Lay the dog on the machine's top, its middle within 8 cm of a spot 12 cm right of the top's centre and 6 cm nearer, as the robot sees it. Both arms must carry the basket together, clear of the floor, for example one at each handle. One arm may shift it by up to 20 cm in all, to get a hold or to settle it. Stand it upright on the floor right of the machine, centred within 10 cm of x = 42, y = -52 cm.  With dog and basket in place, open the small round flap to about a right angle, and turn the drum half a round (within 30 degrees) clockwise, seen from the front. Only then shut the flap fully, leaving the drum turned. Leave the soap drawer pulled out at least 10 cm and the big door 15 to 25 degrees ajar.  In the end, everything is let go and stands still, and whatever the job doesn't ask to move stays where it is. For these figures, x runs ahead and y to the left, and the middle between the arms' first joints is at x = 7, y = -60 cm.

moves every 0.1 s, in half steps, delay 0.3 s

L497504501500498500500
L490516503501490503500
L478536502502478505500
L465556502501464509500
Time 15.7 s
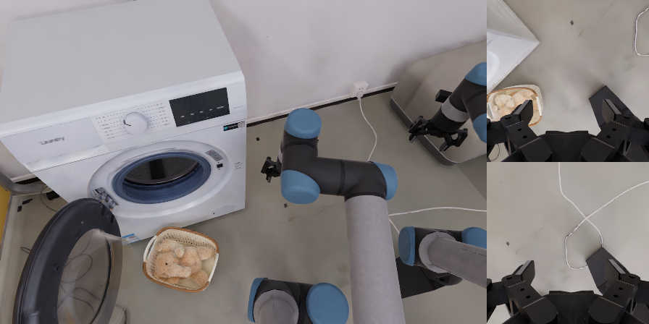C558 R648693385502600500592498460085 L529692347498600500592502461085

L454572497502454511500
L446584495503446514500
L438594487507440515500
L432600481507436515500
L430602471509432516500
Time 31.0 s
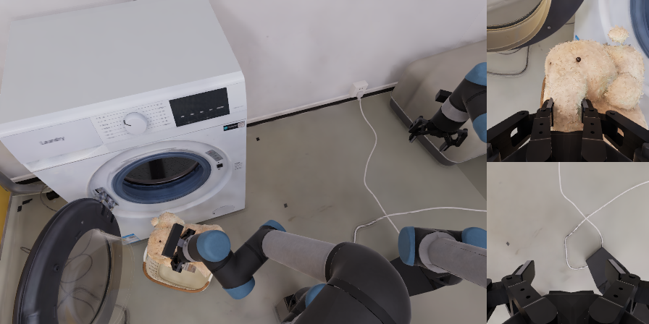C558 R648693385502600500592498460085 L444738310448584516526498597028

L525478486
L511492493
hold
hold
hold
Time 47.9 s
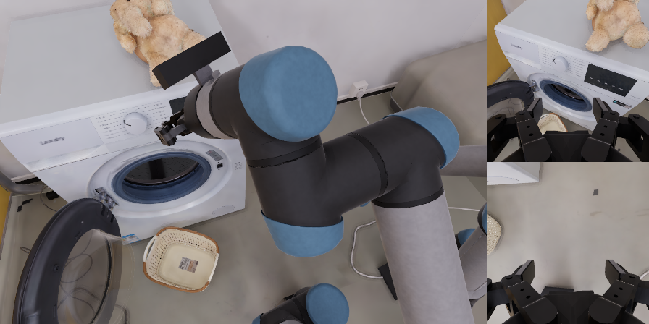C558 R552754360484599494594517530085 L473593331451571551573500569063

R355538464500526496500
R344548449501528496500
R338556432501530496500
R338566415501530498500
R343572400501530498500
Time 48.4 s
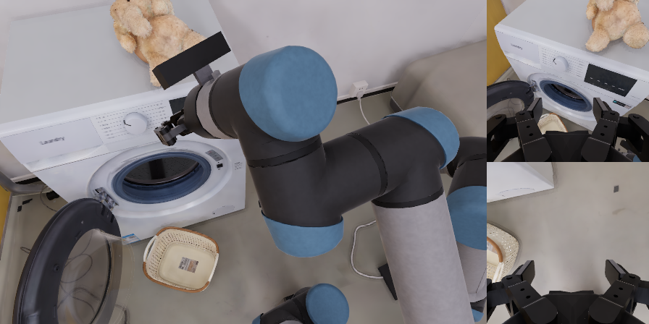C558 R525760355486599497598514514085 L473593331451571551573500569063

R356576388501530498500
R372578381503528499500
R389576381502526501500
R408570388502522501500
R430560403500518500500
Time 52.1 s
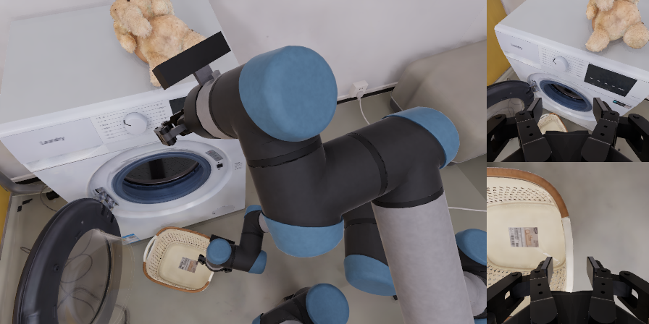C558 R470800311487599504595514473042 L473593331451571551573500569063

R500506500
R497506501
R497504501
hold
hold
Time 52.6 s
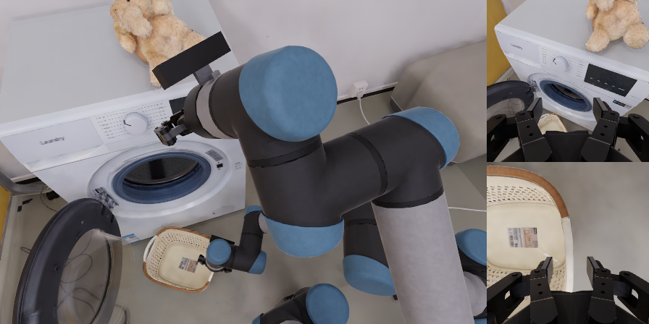C558 R470801311487599504595514473042 L473593331451571551573500569063

hold
hold
R500500500500500500460
R500500500500500500460
R500500500500500500460
R500500500500500500473
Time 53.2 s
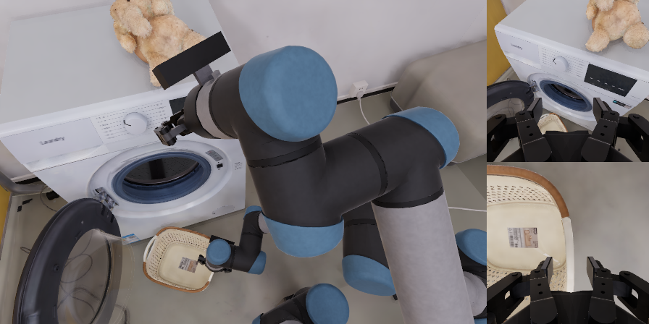C558 R469802311487599504595514473042 L473593331451571551573500569063

R500500500500500500487
R500500500500500500490
R500500500500500500490
R500500500500500500490
hold
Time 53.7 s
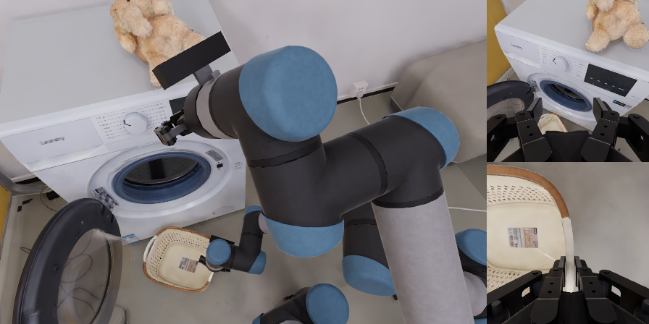C558 R469802311487599504595514473010 L473593331451571552573500569063

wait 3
R504500501
R507498505
R516498508500496500490
R525496514500492500490
R521496512500492500490
R522496515500492500490
R523496517500490500490
R530496522500488500490
R521496517500490500490
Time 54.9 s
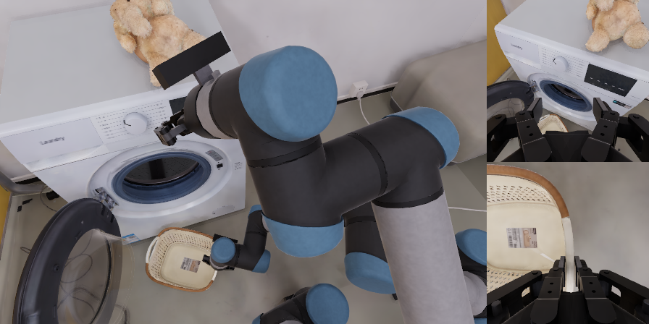C558 R473802312486599503596514477010 L473593331451571552573500569063

R521496517500492500490
R525496518500492500490
R530496522500490500490
R521496517500494500490
R521496517500494500490
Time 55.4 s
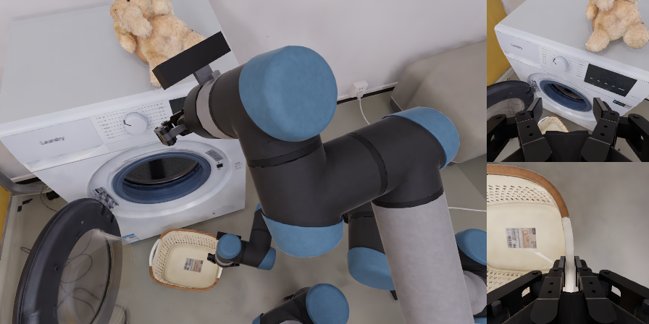C558 R478802315486599502598514485010 L473593331451571552573500569063

R525496518500494500490
R532496523500490500490
R523496517501492498490
R521496517501494498490
R522496515500494500490
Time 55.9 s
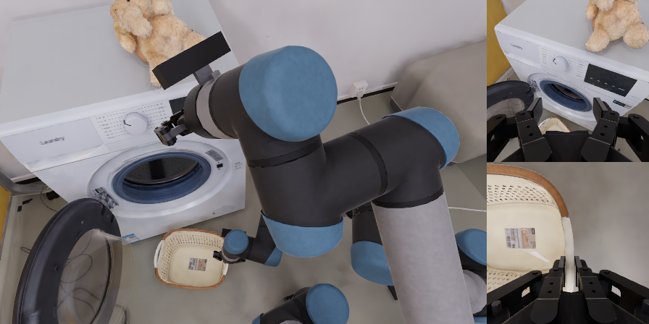C558 R483802318486599501599514492010 L473593331451571552573500569063

R527496519500494500490
R523496517500494500490
R521496517500494500490
R520496514
R520496514500496500490
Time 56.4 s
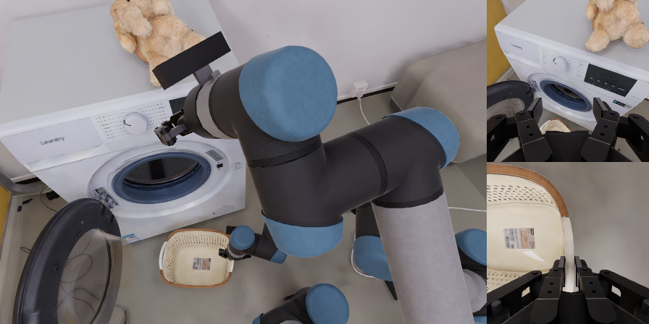C558 R488802320486599501599514498010 L473593331451571552573500569063

R517496513500496500490
R515496512
R513496511500496500490
R513494511
R511494511
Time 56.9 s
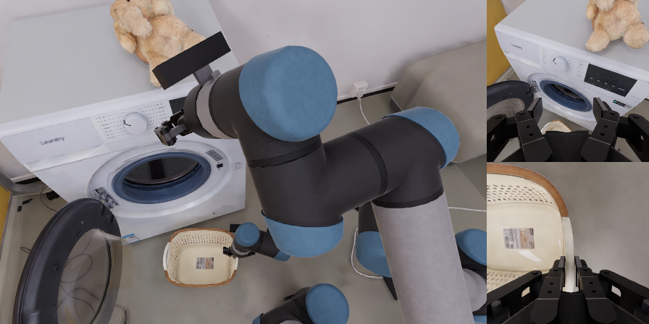C558 R492802322486599500599514502011 L473593331451571552573500569063

R511496511498498499490
R509496510
R510496508
R510496508
R510496508500500500490
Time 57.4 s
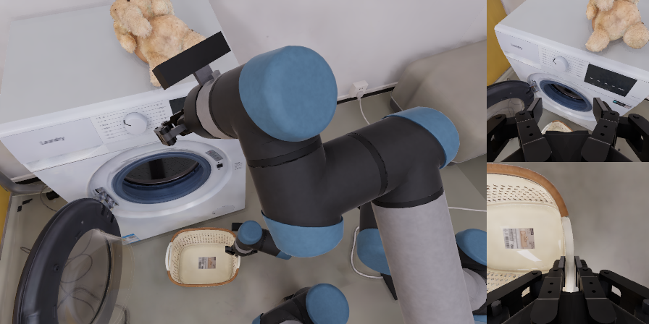C558 R494802324486599499599514504011 L473593331451571552573500569063

R508496507
R508496507500498500490
R508496507
R508496507
R508496507
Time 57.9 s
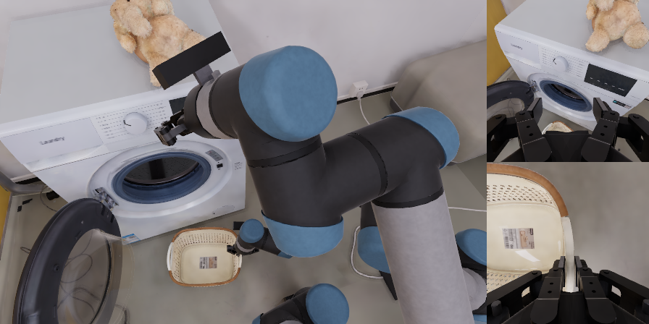C558 R496802324486599499599514505011 L473593331451571552573500569063

R506496507501498498490
R508496507
R507496509
R508496507
R506496507
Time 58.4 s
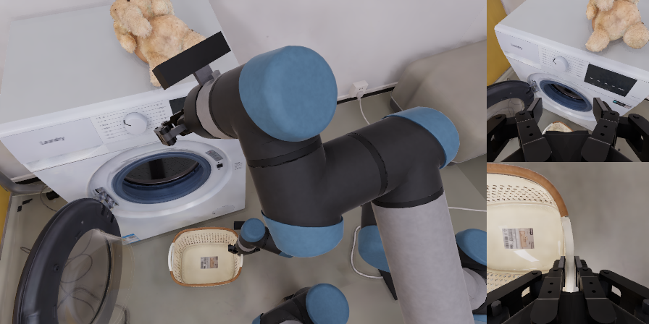C558 R497802325486599499599514506011 L473593331451571552573500569063

R506496507
R504496506
R504496506
R502496505
R502496505
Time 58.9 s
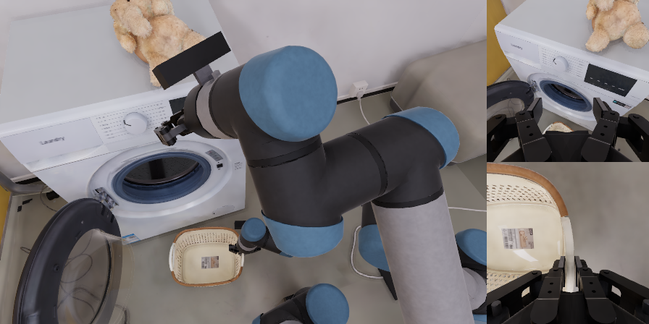C558 R498802325487599499599513507011 L473593331451571552573500569063

R501496503
hold
hold
hold
hold
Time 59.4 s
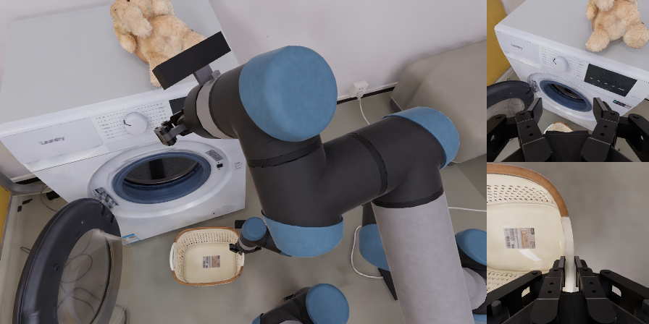C558 R498802326487599499599513507011 L473593331451571552573500569063

hold
L498514506498500499500
L487552517490502498500
L473608532478504496500
L458668542467508492500
L453720540459512489500
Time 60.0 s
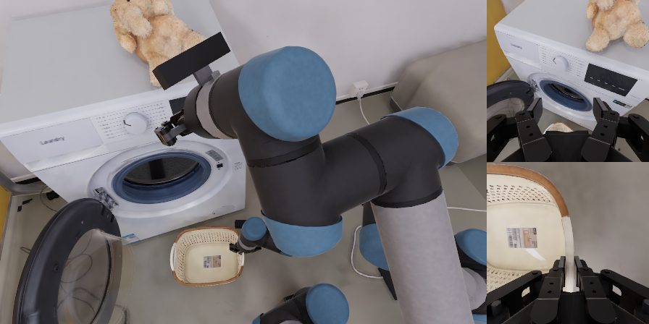C558 R498802326487599499599513507010 L472595331452571551573501569063

L452766525454516485500
L461800500451520482500
L475820469449520476500
L490708470468514484500
L504708450469514480500
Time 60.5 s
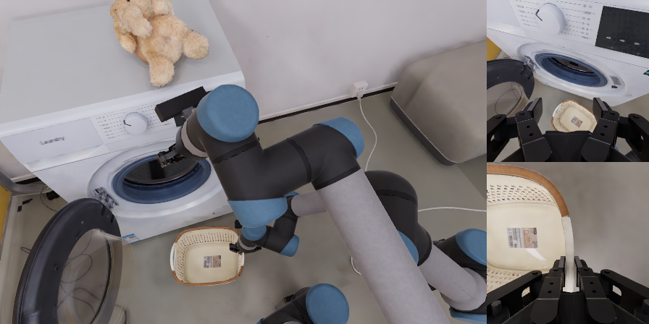C558 R498802326487599499599513507010 L463640338461587532579513560063

L519728426469516475500
L520702431472514479500
L534680421476512478500
L549680405475512476500
L573728369470516467500
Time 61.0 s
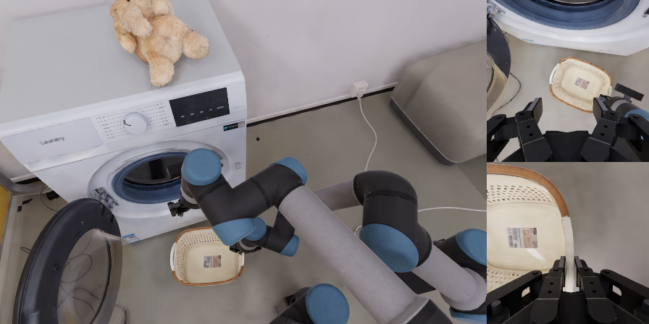C558 R498802326487599499599513507010 L463697327481598508588514545063

L573678382476514472500
L563628406485510477500
L542576439490506486500
L521532474496504494500
L504508495
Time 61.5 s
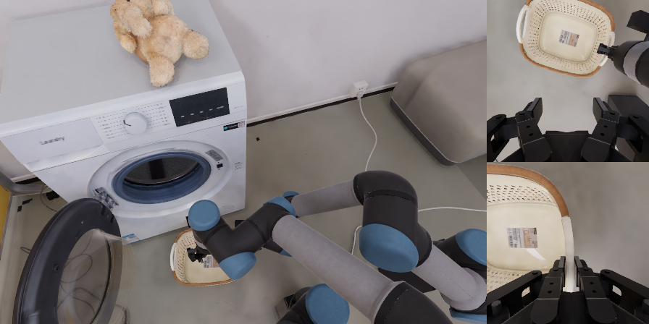C558 R498802326487599499599513506010 L476737304500599490594503534063

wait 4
L493500506
L473506520503504499500
L443516543504506500500
L413532561507510498500
L389552573509514499500
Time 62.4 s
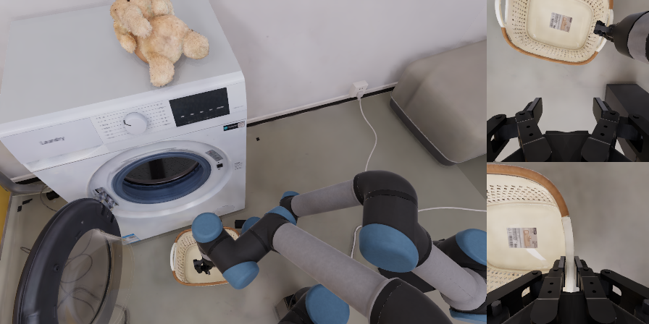C558 R498802326487599499599513506010 L479744299504599487595500531063

L371574575510516497500
L360596571511518498500
L358616559511518500500
L365630547511518500500
L379634531508516501500
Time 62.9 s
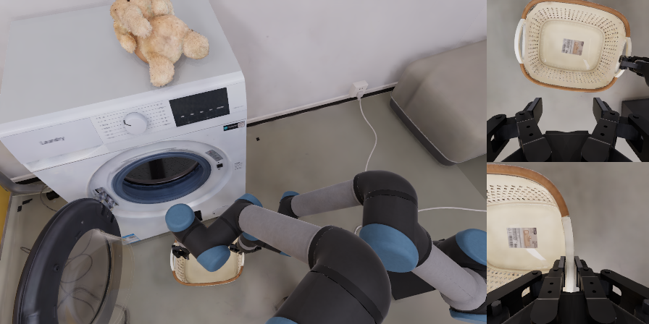C558 R498802326487599499599513506010 L457755313505600492598497522063

L400624520508512501500
L426604508506510500500
L454568504504506500500
L479532499
L496508500
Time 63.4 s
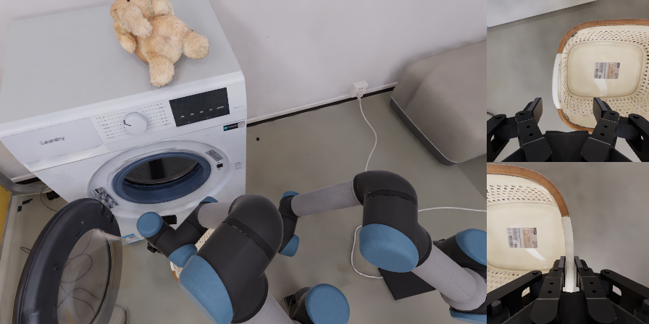C558 R498802326487599499599513506010 L429783322504600499600497509063

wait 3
L500506500
L500510500
L500518500500500500493
L500522500500500500493
L500522500500500500494
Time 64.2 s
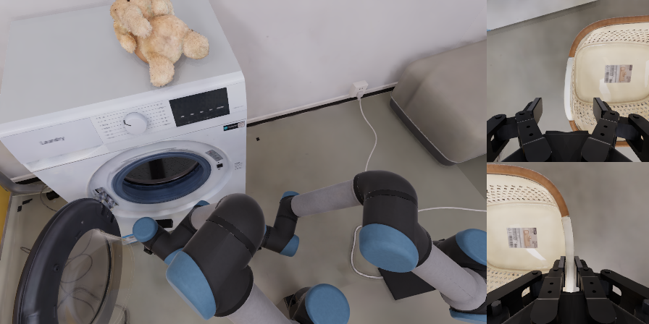C558 R498802326487599499599513506010 L425790322504600500600496507063

L500520500500500500496
L500518500
L500518500
L500514500
L500512500500500500495
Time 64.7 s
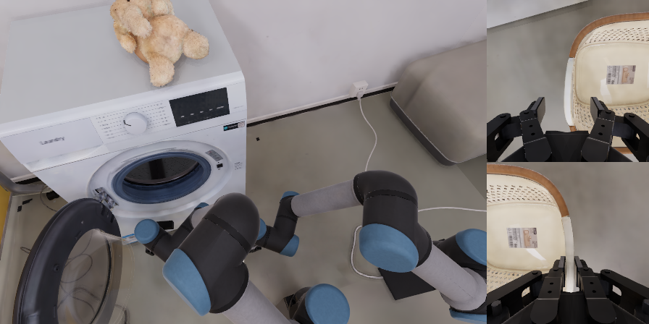C558 R498802326487599499599513506010 L426794322504600500600496507054

L500512500500500500495
L500512500500500500495
L500512500
L499510502
L499510502
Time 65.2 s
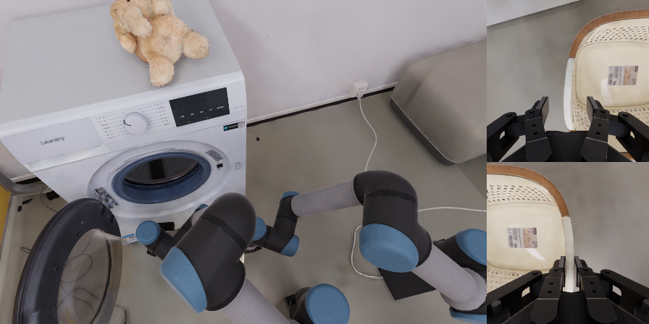C558 R498802326487599499599513506010 L426797321504600500600496507047

L499506502
L500506500
L500506500
L500508500
L500506500
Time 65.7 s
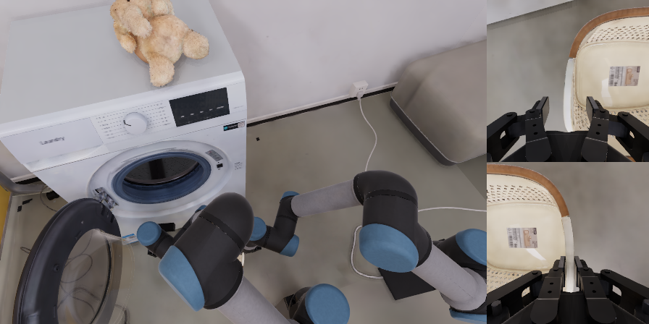C558 R498802326487599499599513506010 L426799321504600500600496507047

L500506500
L499506502
L499508502
L499506502
L500506500
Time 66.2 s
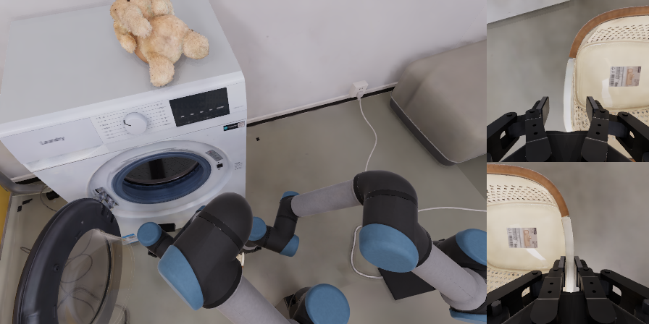C558 R498802326487599499599513506010 L426800321504600500600496507047

L499506502
L499506502
L500504500
hold
hold
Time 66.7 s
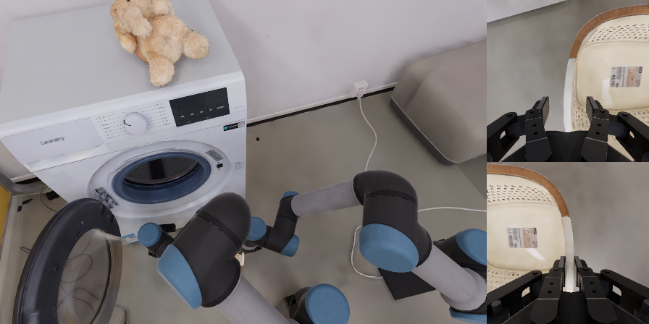C558 R498802326487599499599513506010 L426801321504600500600496507047

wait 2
L500502500500500500460
L500502500500500500460
L500502500500500500460
L500500500500500500469
L499500502500500500484
